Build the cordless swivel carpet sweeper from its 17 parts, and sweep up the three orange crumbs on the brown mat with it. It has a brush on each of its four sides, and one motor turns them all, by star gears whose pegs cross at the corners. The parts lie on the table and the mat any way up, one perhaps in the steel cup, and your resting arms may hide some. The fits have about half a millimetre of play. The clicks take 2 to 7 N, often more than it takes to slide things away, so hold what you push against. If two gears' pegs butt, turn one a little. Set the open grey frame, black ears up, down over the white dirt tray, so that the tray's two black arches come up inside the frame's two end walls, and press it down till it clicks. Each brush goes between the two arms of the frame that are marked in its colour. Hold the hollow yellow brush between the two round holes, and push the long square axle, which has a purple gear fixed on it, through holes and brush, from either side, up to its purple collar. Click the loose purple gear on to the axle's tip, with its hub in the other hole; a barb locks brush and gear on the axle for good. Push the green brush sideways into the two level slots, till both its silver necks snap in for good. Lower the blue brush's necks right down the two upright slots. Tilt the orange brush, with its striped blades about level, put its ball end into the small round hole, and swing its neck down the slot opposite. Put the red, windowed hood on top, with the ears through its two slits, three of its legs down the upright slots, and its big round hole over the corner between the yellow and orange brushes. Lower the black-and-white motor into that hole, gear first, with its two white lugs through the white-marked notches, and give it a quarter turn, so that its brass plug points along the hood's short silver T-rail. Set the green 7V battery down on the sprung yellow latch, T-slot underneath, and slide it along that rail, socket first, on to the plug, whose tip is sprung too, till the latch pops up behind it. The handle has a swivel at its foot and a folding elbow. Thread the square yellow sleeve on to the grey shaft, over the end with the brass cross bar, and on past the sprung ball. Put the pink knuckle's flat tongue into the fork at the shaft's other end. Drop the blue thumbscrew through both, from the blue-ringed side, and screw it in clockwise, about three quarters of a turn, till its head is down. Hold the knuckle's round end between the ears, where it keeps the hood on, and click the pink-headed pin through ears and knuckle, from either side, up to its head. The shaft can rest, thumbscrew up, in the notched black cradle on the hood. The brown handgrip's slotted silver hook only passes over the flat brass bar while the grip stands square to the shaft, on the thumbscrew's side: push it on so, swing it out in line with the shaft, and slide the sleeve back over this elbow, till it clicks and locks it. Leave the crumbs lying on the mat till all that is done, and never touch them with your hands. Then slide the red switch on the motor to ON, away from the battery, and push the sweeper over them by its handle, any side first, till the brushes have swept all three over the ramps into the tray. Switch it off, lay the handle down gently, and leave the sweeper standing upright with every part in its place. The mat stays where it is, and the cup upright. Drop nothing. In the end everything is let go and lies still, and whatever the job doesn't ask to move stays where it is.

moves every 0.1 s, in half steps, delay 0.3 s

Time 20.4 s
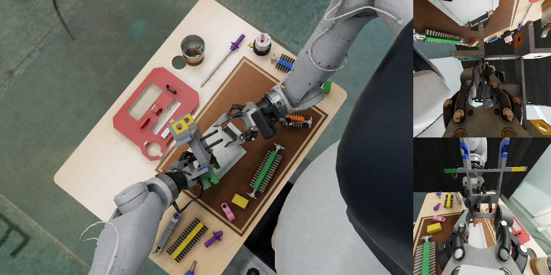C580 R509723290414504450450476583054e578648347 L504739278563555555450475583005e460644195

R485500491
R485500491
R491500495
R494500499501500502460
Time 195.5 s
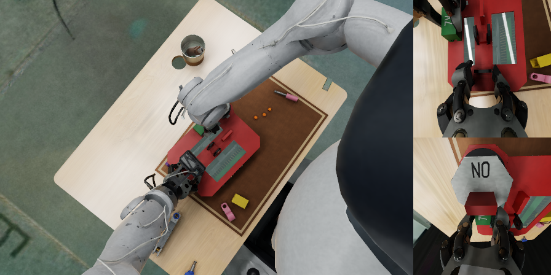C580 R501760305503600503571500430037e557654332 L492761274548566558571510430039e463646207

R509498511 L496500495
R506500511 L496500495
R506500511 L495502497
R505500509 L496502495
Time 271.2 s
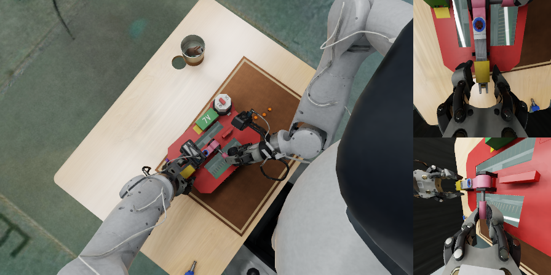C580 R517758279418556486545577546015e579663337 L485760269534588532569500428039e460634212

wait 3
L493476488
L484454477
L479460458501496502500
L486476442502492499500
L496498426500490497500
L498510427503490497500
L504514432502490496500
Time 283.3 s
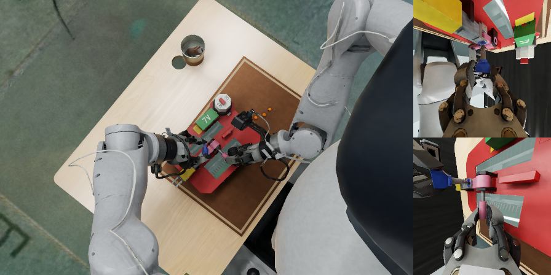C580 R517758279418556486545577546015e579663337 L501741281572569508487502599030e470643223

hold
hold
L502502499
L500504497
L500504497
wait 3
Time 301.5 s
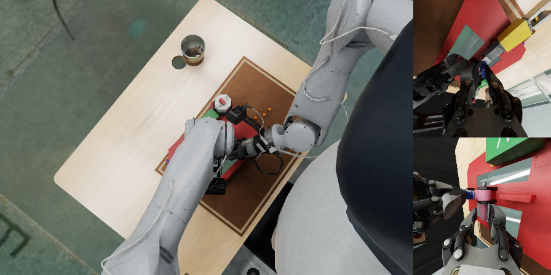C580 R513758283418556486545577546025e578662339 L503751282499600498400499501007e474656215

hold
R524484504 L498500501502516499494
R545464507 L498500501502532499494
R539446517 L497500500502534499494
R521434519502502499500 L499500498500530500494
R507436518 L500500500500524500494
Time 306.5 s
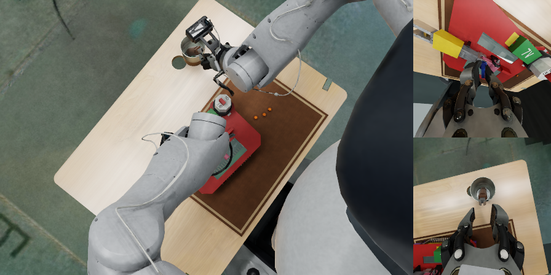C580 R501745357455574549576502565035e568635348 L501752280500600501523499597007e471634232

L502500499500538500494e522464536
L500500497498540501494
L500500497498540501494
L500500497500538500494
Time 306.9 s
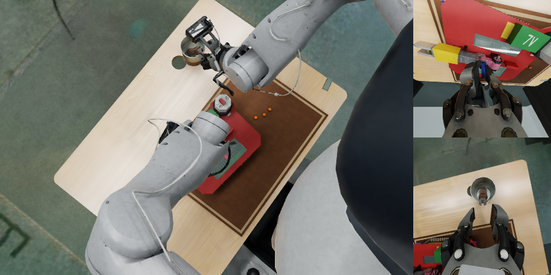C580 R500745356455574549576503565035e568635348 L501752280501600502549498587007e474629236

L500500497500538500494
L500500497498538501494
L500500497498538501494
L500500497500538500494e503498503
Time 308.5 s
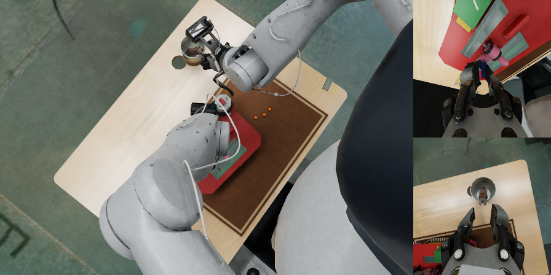C580 R500745356455574549576503565035e568635348 L499752281502600501600498491007e483620246

L502502499500536500494
L502502499500538500494e497504497
L500500500500538500494e492508493
L503502497499536498494
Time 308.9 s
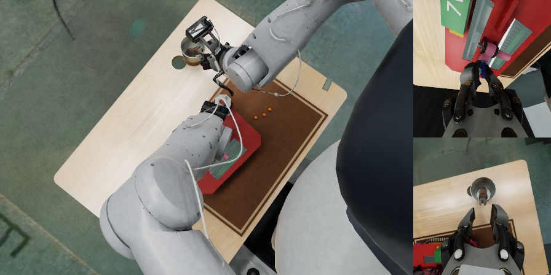C580 R500745356455574549576503565035e568635348 L499752282502600501593499463007e483620246

L502502499500536500494
L502500499500538500494
L502500499500538500494e491506492
L500500500500522500494e484510487
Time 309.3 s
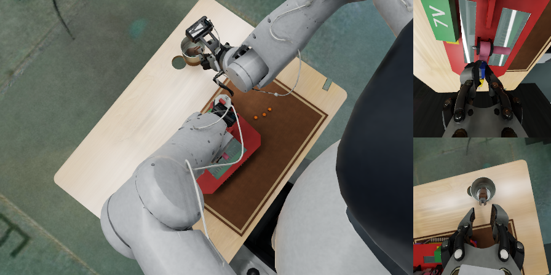C580 R500745356455574549576503565035e568635348 L499752282502600500579499438007e483621246

hold
hold
hold
hold
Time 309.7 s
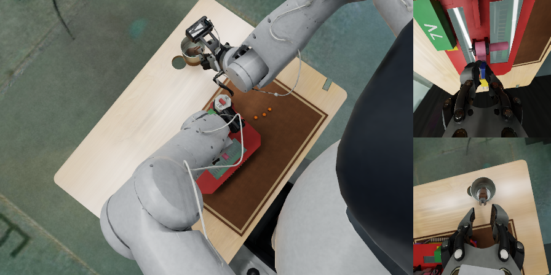C580 R500745356455574549576503565035e568635348 L499752283502600500564499423007e483621246

R490514510497500497500
R483526517
R485518517500498497500
R492518512
R489518514500500497500
R490518513
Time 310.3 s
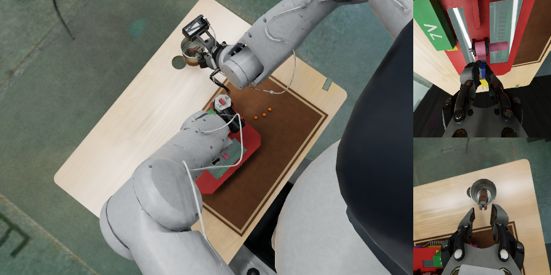C580 R498748358456576548576503565035e566637347 L499752283502600500565499424007e483621246

R492512506
R495512507
R495512507
R495512509
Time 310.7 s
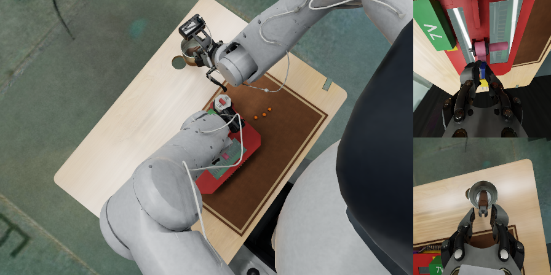C580 R496751361457576548576502565035e564638345 L499752283502600500565499424007e483621246

R495512507
R495512507
R497510505
R498504504500498497465
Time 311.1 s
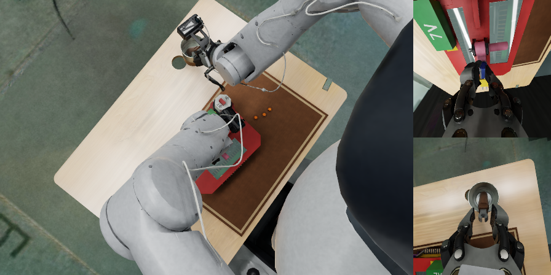C580 R495753362457576548576502565035e563640344 L499752283502600500565499424007e483621246

R501500502500498497465
R500498503500500500477
R500498503501500502477
R498498504501500502478
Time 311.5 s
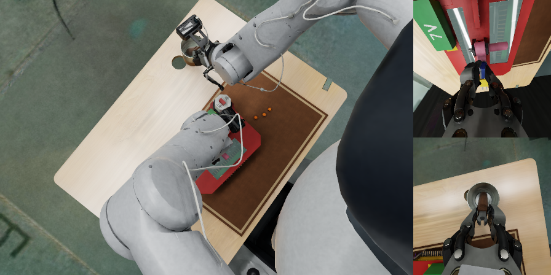C580 R495755362457577547575502566023e562641343 L499752283502600500565499424007e483621246

hold
hold
hold
hold
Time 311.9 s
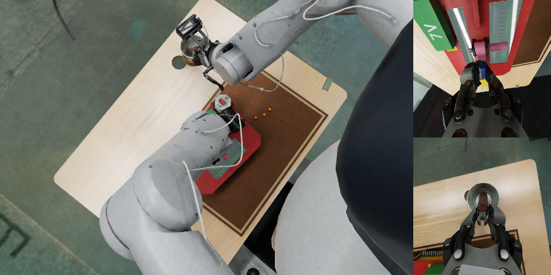C580 R494755362457577548575502566023e562641343 L499752283502600500565499424007e483621246

R501500502500500500514
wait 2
R500500500500500500492
R500500500500500500490
R500500500500500500494
hold
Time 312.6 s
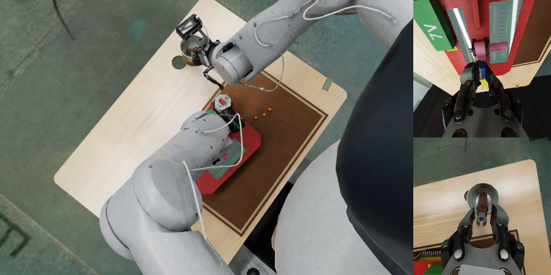C580 R494755363457577548575502566034e562641343 L499752283502600500565499424007e483621246

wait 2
R502498499
R503494497
R502494499502500499473
R500494503502500499473
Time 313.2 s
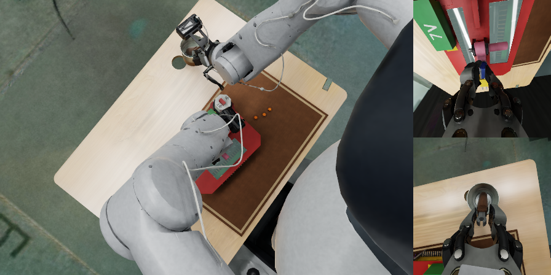C580 R495755362457577547575502566026e562641343 L499752283502600500565499424007e483621246

R497496503500500500481
R497498503500500500481
R497498503500500500481
hold
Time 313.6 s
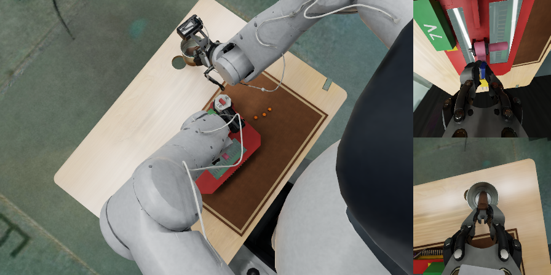C580 R495754362457577548575501566020e562641343 L499752283502600500565499424007e483621246

hold
hold
hold
hold
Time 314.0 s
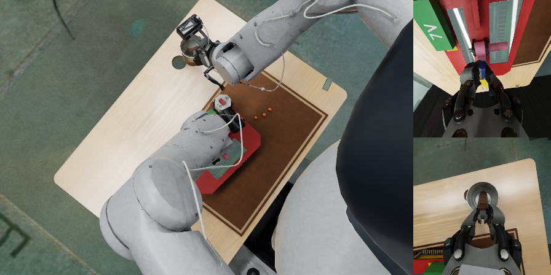C580 R495754362457577547575501566020e562641343 L499752283502600500565499424007e483621246

hold
hold
L500500500500500500536
L500500500500500500536
L500500500500500500528
L500500500500500500509
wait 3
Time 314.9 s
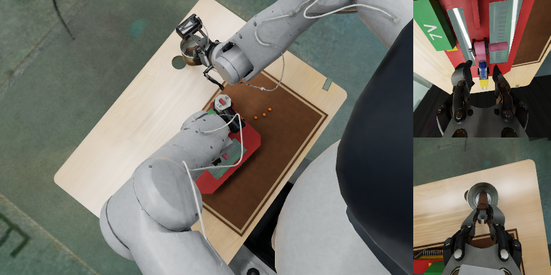C580 R495754362457577547575501566020e562640343 L499752283502600500565499424041e482621246

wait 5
R506466495 L499472498
R511432488 L497446500502500499500
R509424492 L487442506511502494500
R508436494 L483452504517504489500e449460456
R510440490 L479460496523506484500e442468444
R510438487 L480466498528506480500
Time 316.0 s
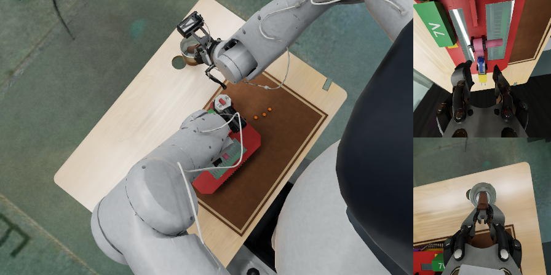C580 R496746361457577547575501566020e564635346 L500746282504600501564498423042e480616244

R509442480495498507490 L475470492528508480500
R508448475492496509490 L472470491528508480500
R511464463486494514490 L472470491526506481500
R510474448479490522490 L472472491527506483500
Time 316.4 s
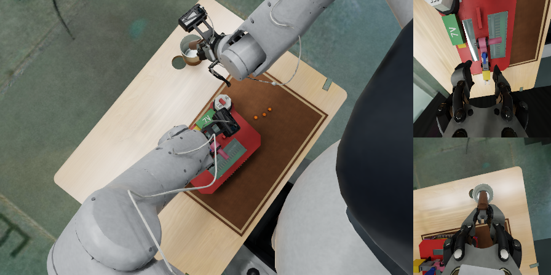C580 R498734358456577547575502566020e569626350 L497738283518597518560504420042e470609234

R515488442476490525490 L475472492529506482500
R517494442475490523490 L474472490528506480500
R518496439475488523490 L474472490528506480500
R519498438475488523490 L472474491526506481500
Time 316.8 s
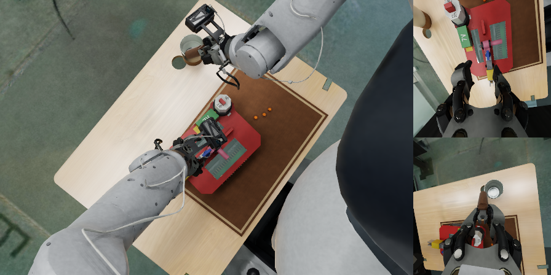C580 R499727349444575535569520570020e578622354 L493732282533587536557513418042e462607222

R518500439475490523490 L474476490526508481500
R518500439475490523490 L474476490528508480500
R519500438475490523490 L474478490528506480500
R519500438474488521490 L472478491526506481500
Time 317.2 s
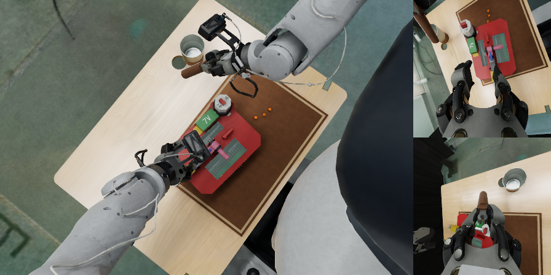C580 R501725337428567516556544570020e586623356 L489725281548571551554521419042e457609212

R518502436474488521490 L482488494514504489500
R516502441476490522490 L490500498
R518502439476490522490
R516502438475488523490
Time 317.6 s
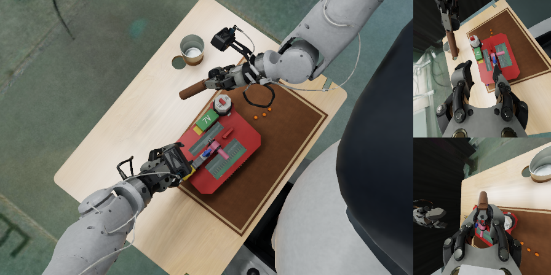C580 R502724326417556499542564565020e591627356 L486720279560554559553528420042e455615206

R514500437475488523490
R514500437476488522490
R513500440478488520490
R510502448481490518490
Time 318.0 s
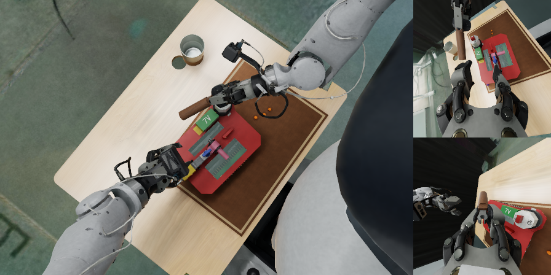C580 R505723312408536481521582553020e592635355 L485720279561552560554529421042e455616205

R507504458483492514490
R505504475491496508490
R505502481494498505490
R504498479492496506490
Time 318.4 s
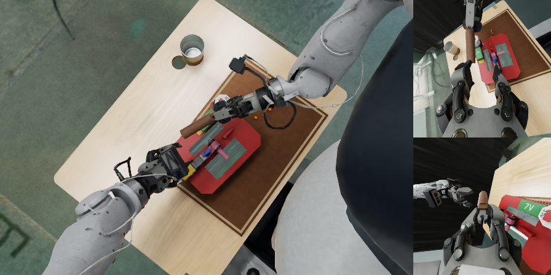C580 R507722302406518470504591541020e590642352 L485720279561552560553529421042e455616205

R504500476492496506490
R503500482493498508490
R503500482492496506490
R503502482494496505490
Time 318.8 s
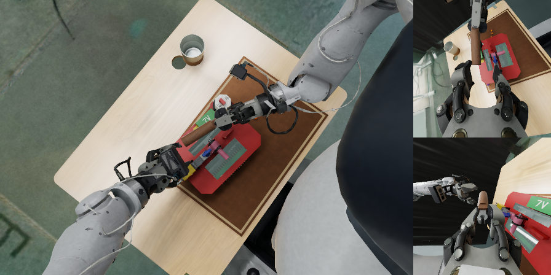C580 R507722298406511467499593536020e588646350 L485720279561552560553529420042e455616205

R503500482494498505490e511520491
R503500485495498504490e514518491
R503502495
hold
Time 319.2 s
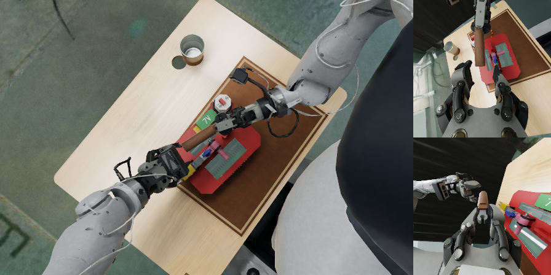C580 R508722295407505464493595532020e588649349 L485720279561552560553529420042e455616205

hold
hold
hold
hold
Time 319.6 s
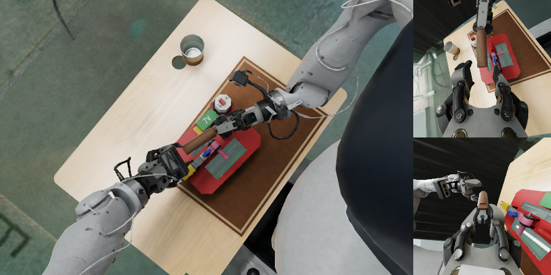C580 R508722294407504463492595530020e589651348 L485720279561552560553529420042e455616205

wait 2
L509508511505498503500
L517514517509498505500
L521514514507498502500
L515510509506500501500
L512508508
L510508510
L509508511
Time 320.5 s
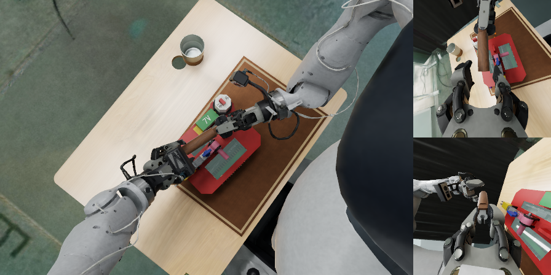C580 R508722294407504463492595530020e589651348 L487722282558551563554534423042e456618206

L506508511
L508508509
L506506508
L503504503500498500460
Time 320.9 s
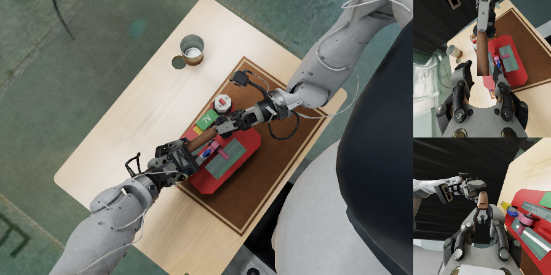C580 R508722294407504463492595530020e589651348 L489724283559550563553535423042e456620208

L498502501500498500460
L500500500500500500472
L498500501500500500473
L498500501500500500473
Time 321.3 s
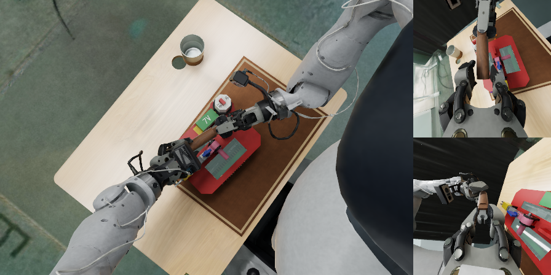C580 R508722294407504463492595530020e589651348 L490725285559550564553535423029e456621209

L498500501500500500473
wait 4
R500500500500500500521
R500500500500500500521
R500500500500500500517
hold
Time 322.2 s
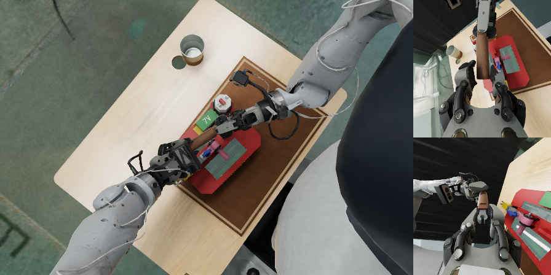C580 R508722294407504463492595530021e589651348 L490725285559550564553535423028e456621209

hold
hold
hold
hold
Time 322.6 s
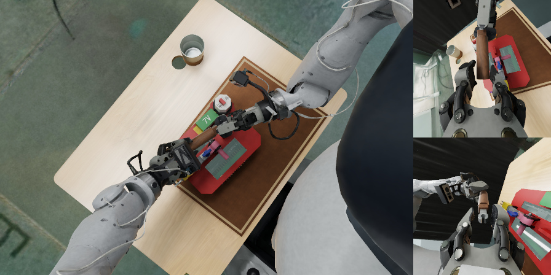C580 R508722294407504463492595530039e590651348 L490725285559550564553535423028e456621209

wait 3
R527500511
R555498523
R557504529495508491500
R545506523492512484500
R527504514488516476500 L498500491489494512490
R515504516487520472500 L493500482478488523490
R512500511487520472500 L492492478475486526490
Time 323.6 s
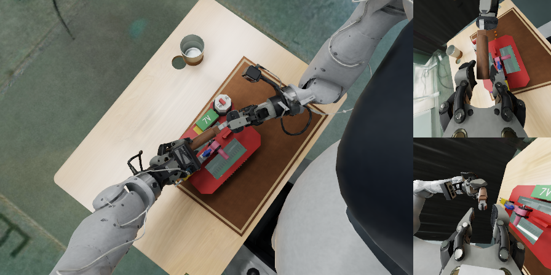C580 R517722297406506466496596528039e596649350 L490725285559550564553535423028e456620209

R512500511486520470500e533472509 L491492476476486527490
R512500511486520470500e532474508 L494492477475488526490
R510498515487520472500 L495494475475488526490
R509500514486520473500 L495494478475488526490
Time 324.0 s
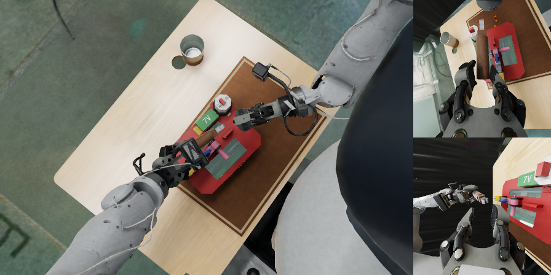C580 R520724299405524478520596518039e600644352 L488725281543568559555532423028e456611209

R510500512484520471500 L497496477475488526490
R510500510486520470500 L495494481477488526490
R509498511487520472500 L496494480476488525490
R507498512486520473500 L495494481475488526490
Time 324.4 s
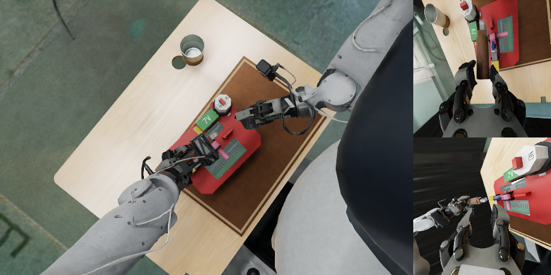C580 R523725302410543488542590503039e605639353 L486725276523585548557528423028e458601212

R504498512486520473500 L496494483475488526490
R504496512487520472500 L496494483476488525490
R504496512487520472500 L496494483476490525490
R504496512486520473500 L496494483476490527490e542490558
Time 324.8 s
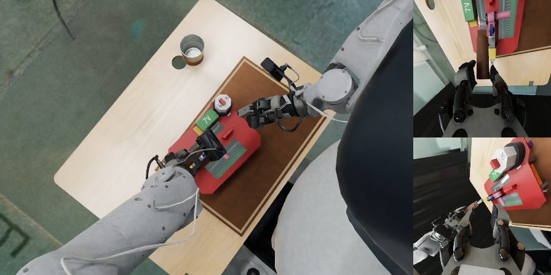C580 R526726303419559495559580489039e608635354 L485724272504594534560525424028e462596218

R504498512486520473500 L495496484476488527490e545496559
R504498512489520473500 L495496484475488526490
R504498512489520473500 L495496484475488526490
R505498509486520473500 L496498483477488526490
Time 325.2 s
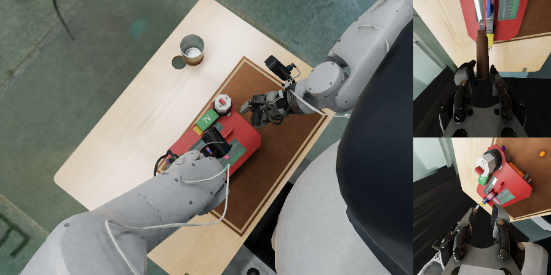C580 R529727305437577499574560469039e608632355 L483723266480597513563522426028e470594230

R502498512486520473500 L496498483477488526490
R501498514489518473500 L495498481475488526490
R501498514489518473500 L496498483475486526490
R503500513487520472500 L497506487479488522490e516556523
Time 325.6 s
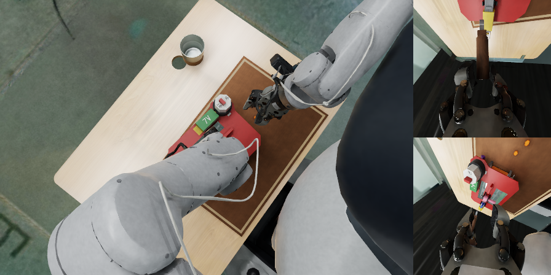C580 R531727307455589498578538451039e606630355 L481722262461592492566522428028e479597240

R504500515487520472500 L498512488481490518490e510560515
R500500513492514481500 L504518492488494510490
R496498511496508488500 L503518500495498504490
R499500506496506488500 L500516500497498503490
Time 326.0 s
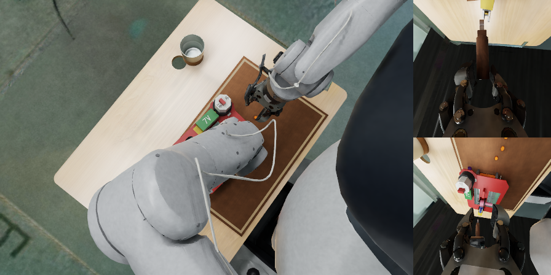C580 R533728309473596494577518438039e602629356 L480721259448581475568522430028e485603247

R499500506497508490500 L500514500497498503490
R499500506495508491500 L502516499497500503490e497530500
R499500506497504493500 L499510498e492526496
R497498505 L502506499
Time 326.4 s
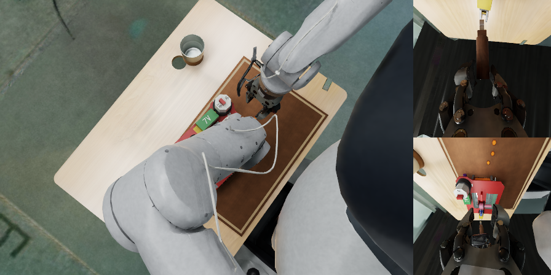C580 R534728310486599491572504431039e599628356 L481724258445577468570521432028e487610249

R496498501
hold
hold
hold
